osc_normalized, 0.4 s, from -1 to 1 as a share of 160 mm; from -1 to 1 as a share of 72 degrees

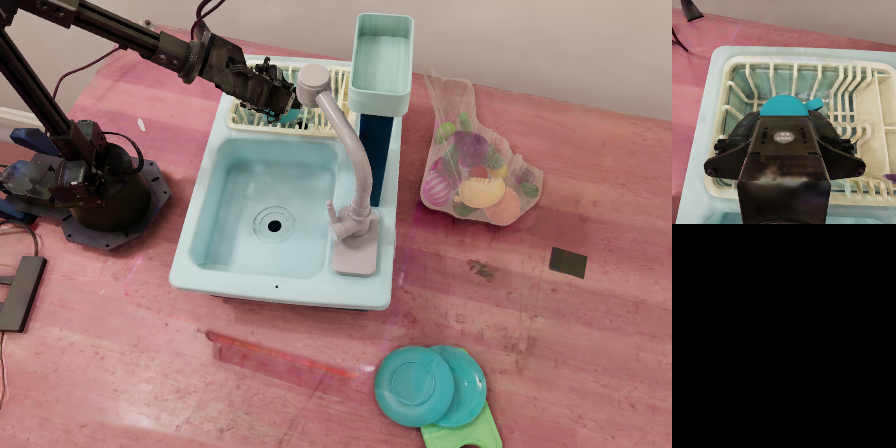R 211 174 110, -11 64 -76, 98 18 1, 48. Camera 419 -315 663, -12 48 -87, 97 24 0

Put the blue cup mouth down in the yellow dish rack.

[0.005, 0.000, -0.070, 0.000, 0.000, 0.000, -0.55]
